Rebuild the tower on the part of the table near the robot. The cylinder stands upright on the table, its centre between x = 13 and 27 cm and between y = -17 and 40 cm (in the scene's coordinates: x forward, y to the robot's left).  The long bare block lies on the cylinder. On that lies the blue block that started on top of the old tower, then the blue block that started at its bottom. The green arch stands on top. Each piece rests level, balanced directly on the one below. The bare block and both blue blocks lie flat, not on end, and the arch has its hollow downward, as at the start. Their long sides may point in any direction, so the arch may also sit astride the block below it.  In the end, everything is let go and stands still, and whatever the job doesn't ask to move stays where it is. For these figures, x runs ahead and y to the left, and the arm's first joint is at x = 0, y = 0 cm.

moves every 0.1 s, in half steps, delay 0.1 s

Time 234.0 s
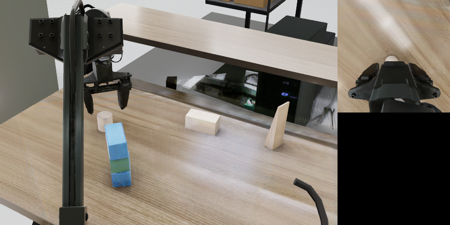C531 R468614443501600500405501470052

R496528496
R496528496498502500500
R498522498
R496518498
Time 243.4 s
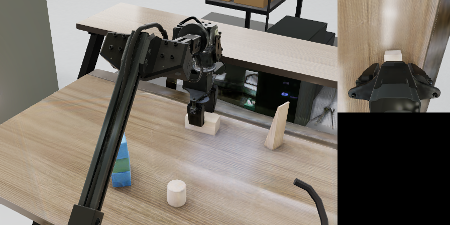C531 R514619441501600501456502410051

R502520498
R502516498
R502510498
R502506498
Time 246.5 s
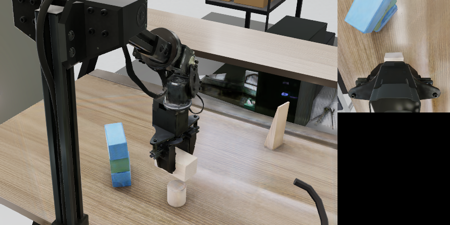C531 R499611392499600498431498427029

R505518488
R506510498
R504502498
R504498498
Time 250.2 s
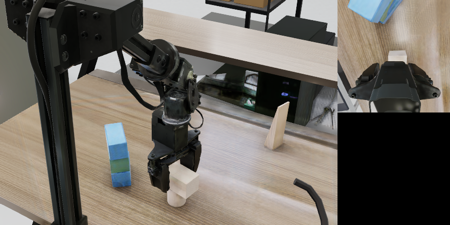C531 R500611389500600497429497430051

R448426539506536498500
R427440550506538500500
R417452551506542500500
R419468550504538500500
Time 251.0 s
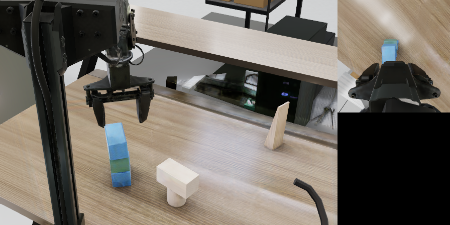C531 R478597403501600500402500482051

R490522503
R496512502
R496504500
hold
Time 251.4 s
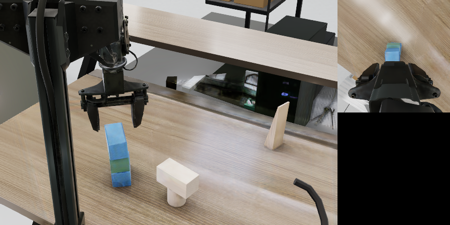C531 R477599405501600501402501482051

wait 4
R498514500
R498526500
R500528498
R500522498
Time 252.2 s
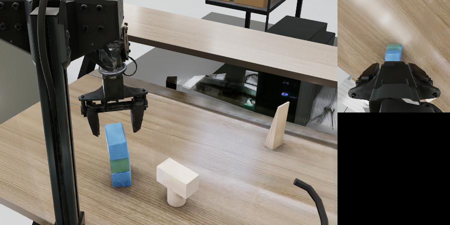C531 R477603405501600501402501481051

R500518498
R502516500498500502500
R500516500
R502516500
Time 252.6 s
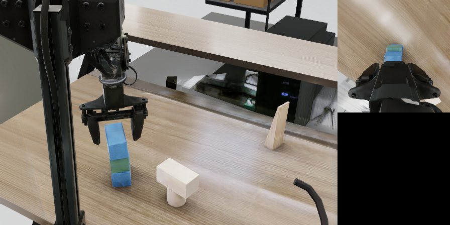C531 R477606405501600501402501481051

R502512500
R500508498
hold
hold
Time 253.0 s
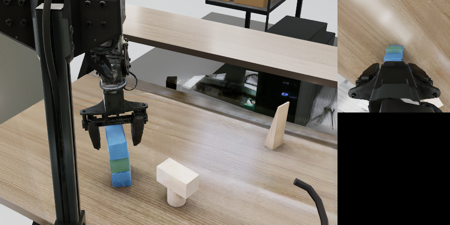C531 R477608405501600500402501481051

hold
R502500500500500502467
R502500500500500502467
R500500500500500500481
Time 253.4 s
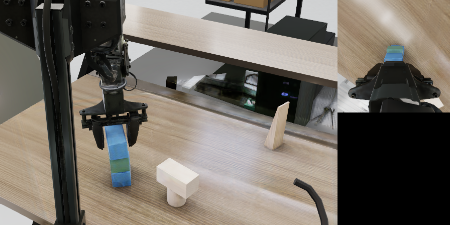C531 R477608405500600500402500481033

R500500500500500500491
R500500500500500500491
R500500500500500500491
R500488500
R500476500
R517456491502490500490
R533442480502478498490
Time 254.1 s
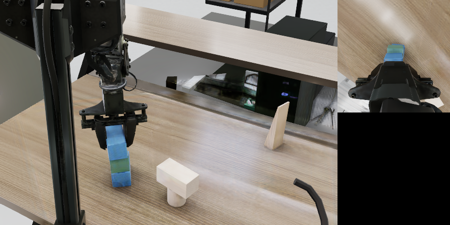C531 R477606403500600497403499475029

R562448469506462498490
R585466457504450498490
R593488449502454498490
R589502445502458498490
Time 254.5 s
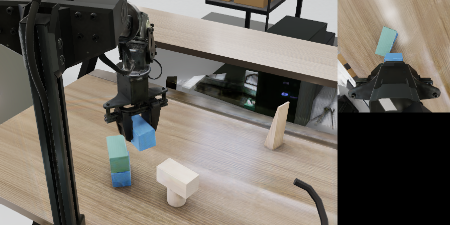C531 R488600398500600499417500445029

R569510456502472498490
R552516471504484496490
R527520485502492498490
R510524493
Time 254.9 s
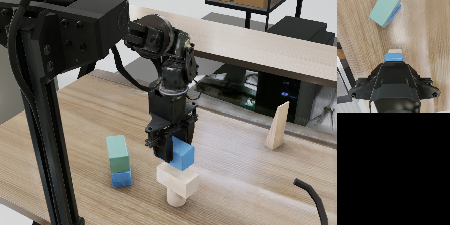C531 R500603390500600499431500428029

R504514498
R500506496
hold
hold
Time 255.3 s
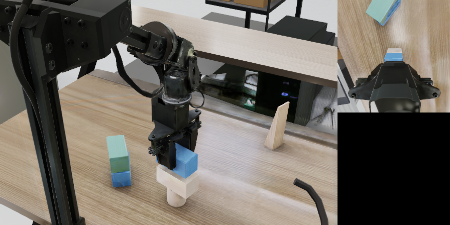C531 R500605390501600500431500428029

R502502500
R502506500502502500490
R502510500
R502510498
R500510498
R500510500
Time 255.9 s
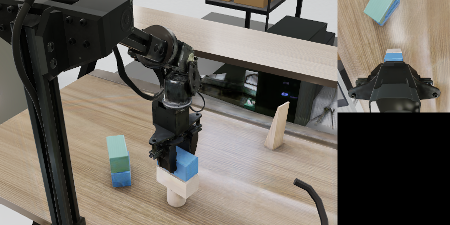C531 R500607390501600500430501428029

R500506500
R500504500
R500500500
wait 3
R500502500500500500524
R500500500500500500524
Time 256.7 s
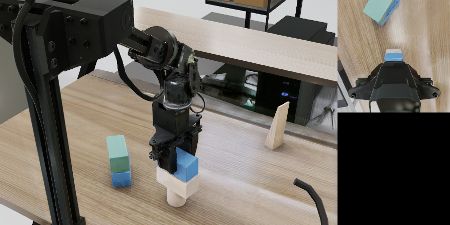C531 R501607390501600501430501428032

R500500500500500500516
R500498500
R500486500
R500474500
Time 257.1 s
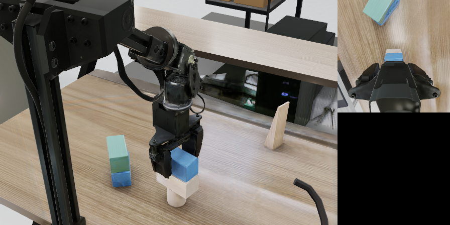C531 R501607390501600500430501428051

R492448506502506500500
R485426515502512498500
R454432539506532496500
R423454556504548498500
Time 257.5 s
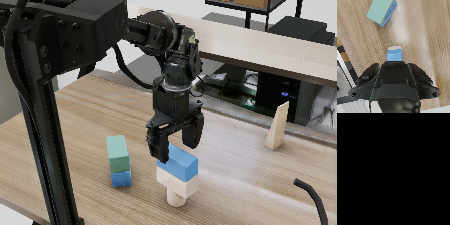C531 R498598392500600499418499443051

R404486563502546500500
R400508564502548498500
R417542549498534500500
R438562539500518500500
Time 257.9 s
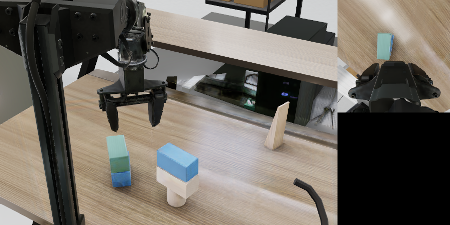C531 R481599403500600500403500477051

R467556518498510500500
R486540503
R496520498
R498506500
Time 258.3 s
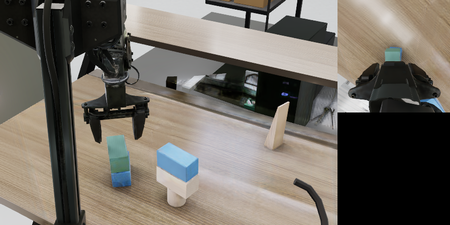C531 R477607406500600500402500482051

hold
hold
hold
hold
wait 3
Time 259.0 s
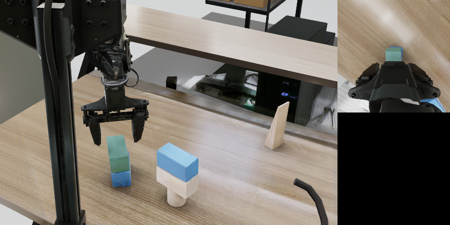C531 R477607406500600500402500482051

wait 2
R500514500
R500524500
R498528496
R498524496
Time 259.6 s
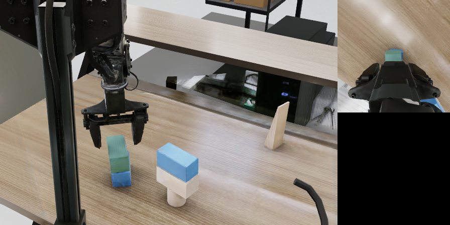C531 R477609407500600502402500482051

R500520496498498498500
R500518498
R500516498
R500516498
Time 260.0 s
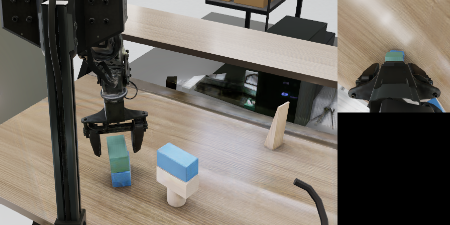C531 R476613407500600501402500482051

R500516496
R500510496
R502504496
hold
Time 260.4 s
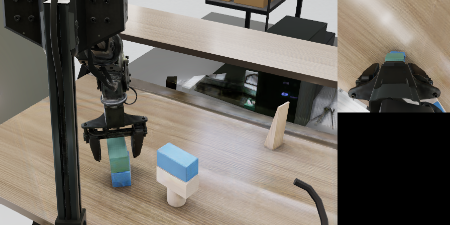C531 R476615407500600501402500482051

hold
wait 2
R502502498500500500468
R500502498500500500468
R500500500500500500481
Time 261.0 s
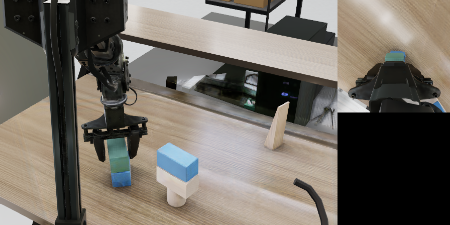C531 R476615406500600501402501482032

R500500500500500500494
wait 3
R500490500500500500506
R500480500
R499460490502496500500
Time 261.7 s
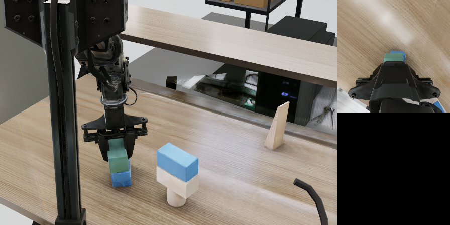C531 R476615406500600500402500481024

R497444478502492500500
R495450450504480500500
R491470419504468500500
R489504407504466500500
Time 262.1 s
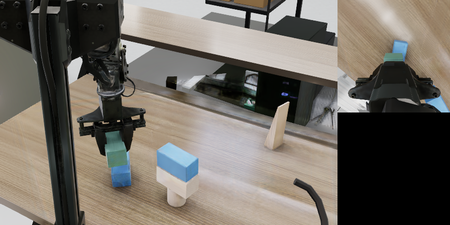C531 R475608396500600499405500469024

R491526411506468498500
R493544440504478498500
R496552468502488500500
R497542486
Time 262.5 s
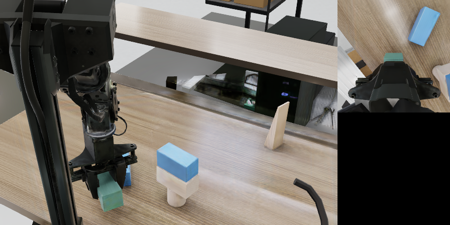C531 R474616384500600503411502454024

R498532492
R500516498
R500506498
hold
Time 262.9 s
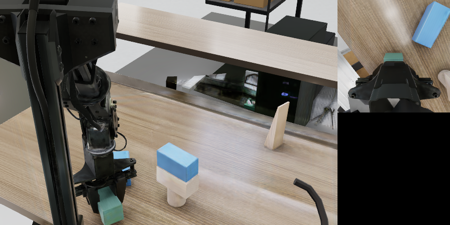C531 R474620382500600501412501453024

hold
R502504500
R504508500500502500500
R502510498
R500510498
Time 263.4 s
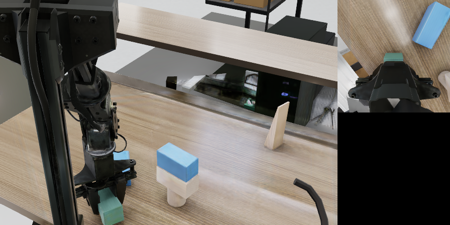C531 R474621383500600501412501453024

R500508500
R502510500
R500506498
hold
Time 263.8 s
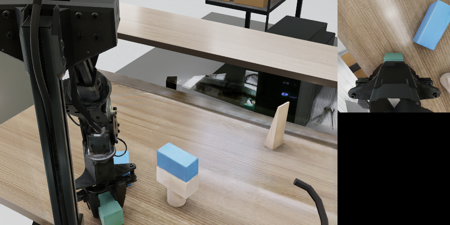C531 R474623383500600501412501453024

hold
hold
R502500498500502502528
R502500500500502500528
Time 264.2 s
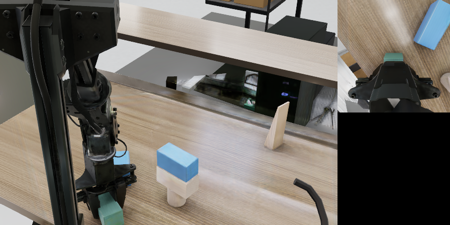C531 R474623382500600501412501452034

R500500500500500500518
hold
R500490500
R500480500
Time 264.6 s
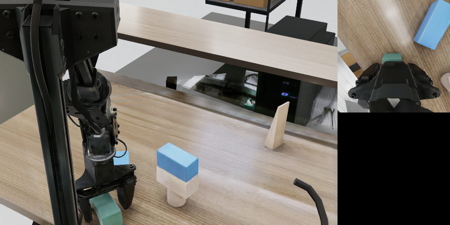C531 R474623382500600501412501452051

R502454508500502500500
R501430514502504500500
R507426554508518500500
R513434585508530500500
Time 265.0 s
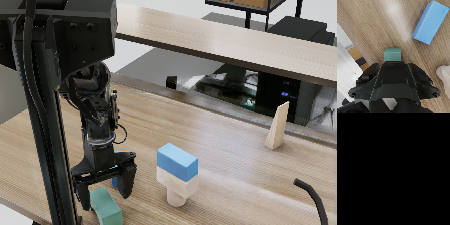C531 R474613385500600498410500457051

R517464597506534500500
R519494595500536502500
R514522567496526502500
R510538545496518502500
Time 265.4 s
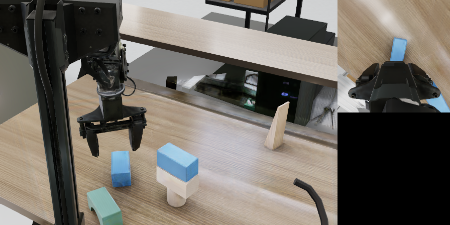C531 R477608402501600502403501476051

R505536520498508502500
R502532508
R502516502
R500504502
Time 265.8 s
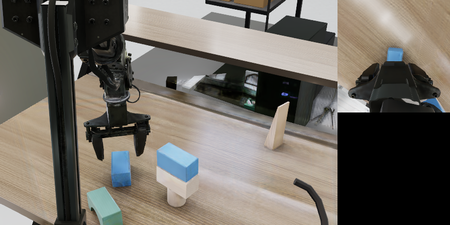C531 R478614405501600501402501481051

hold
hold
R500514502500506500500
R500524502500510500500
R500528500500508502500
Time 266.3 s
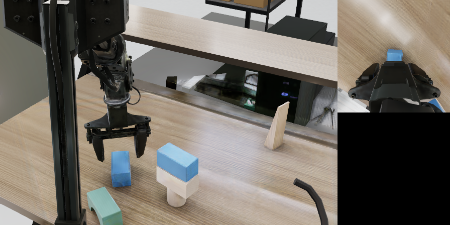C531 R478615406501600501401501483051

R500524498500506502500
R500520498498506500500
R500518498498506500500
R500516500500506500500
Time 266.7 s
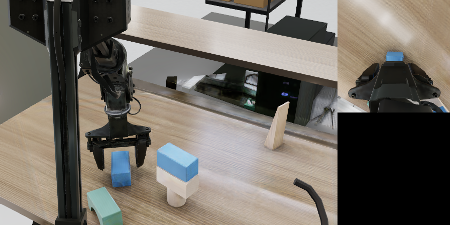C531 R478620406500600501401500487051

R500516498
R500516498500504500500
R500510498
hold
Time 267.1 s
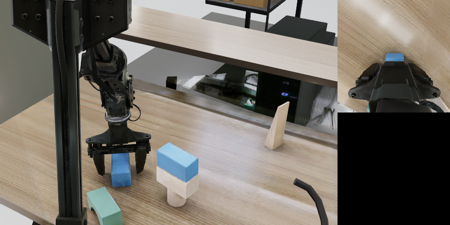C531 R477623406500600501400500490051

hold
hold
R500500500500502500467
R500500500500502500467
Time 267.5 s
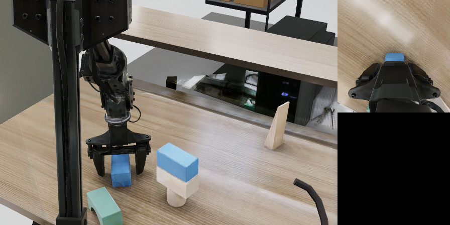C531 R477623406500600501400500491038

R500500500500500500481
R500500500500500500492
R500500500500500500492
R500500500500500500492
R500486500
R500474500
R504440500502498500490
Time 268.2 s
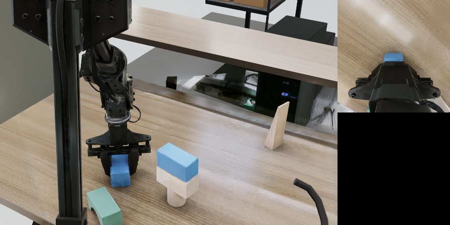C531 R477622405500600500400500491027

R506410500502494500490
R522384497506482498490
R535372486508470498490
R556388471510458501490
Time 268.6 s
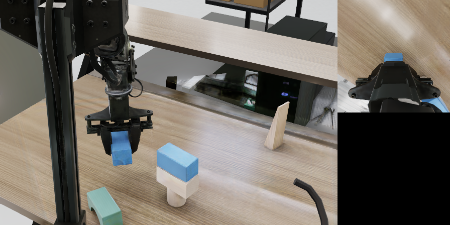C531 R480604402499600496403499478027

R570410462510448499490
R581446452506448498490
R581472448506444498490
R564502458504462500490
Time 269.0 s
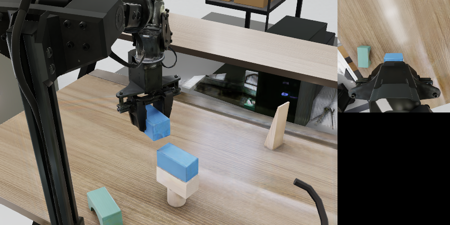C531 R493593396500600500420500440027

R546522467502478500490
R523528483502490500490
R506526494
R500514498
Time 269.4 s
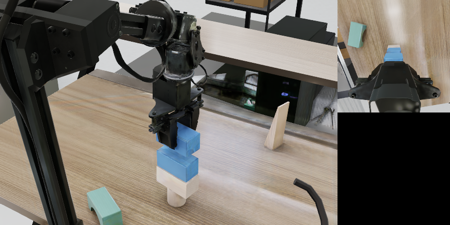C531 R500597390500600501430501428027

R498504500
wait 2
R498502502500498500490
R496508504500496498490
R496510504
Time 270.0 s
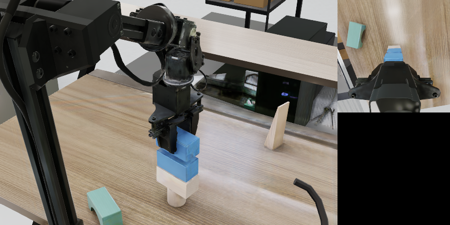C531 R500598390500600501430501429027

R498510500
R500510500
R500510500
R498506500
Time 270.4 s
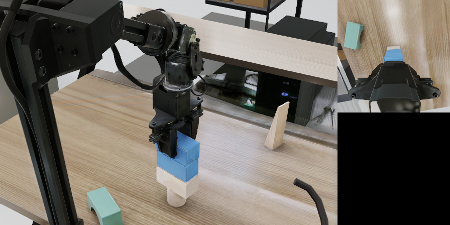C531 R501600390500600502430502429027

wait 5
R500500500
hold
hold
hold
R500500500500500500525
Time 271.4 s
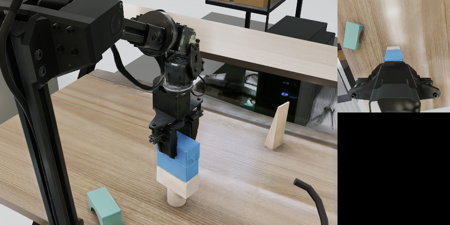C531 R501600390500600502430502429027

R500500500500500500525
R500498500500500500517
R500494502
R502484502
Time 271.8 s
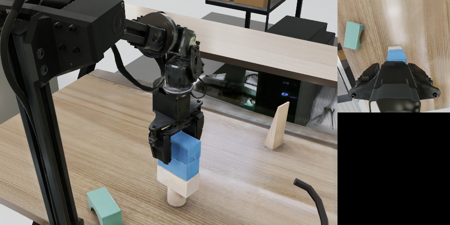C531 R500601390500600501430500429051

R500476502
R496448500
R494424500502502498500
R466430494506512496500
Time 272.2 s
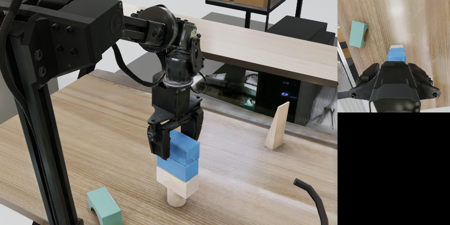C531 R500597389498600498430497429051

R439450485506518496500
R415494477504520498500
R402530470504522498500
R409562471502516498500
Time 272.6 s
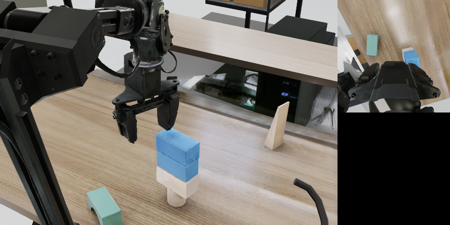C531 R488592386499600499417499445051

R421578478502512498500
R449580483
R470576490500498500500
R486556493
